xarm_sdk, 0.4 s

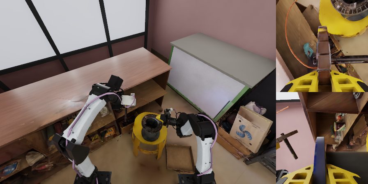R 371 -97 157, 23 97 -1, -1 0 -100, 13. L 353 133 356, 37 -30 -88, -92 1 -39, 12. Camera -79 33 940, 67 2 -74, 3 -100 0
right.set_servo_cartesian([371.1, -97.3, 157.0, -90.3, 0.4, -13.0])
right.set_gripper_position(117)
left.set_servo_cartesian([353.4, 133.0, 355.6, -156.0, -16.0, -97.5])
left.set_gripper_position(108)

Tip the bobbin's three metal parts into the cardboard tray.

right.set_servo_cartesian([371.3, -97.3, 174.7, -90.2, 0.4, -12.9])
right.set_gripper_position(0)
left.set_servo_cartesian([353.4, 133.0, 355.7, -155.9, -16.1, -97.5])
left.set_gripper_position(0)
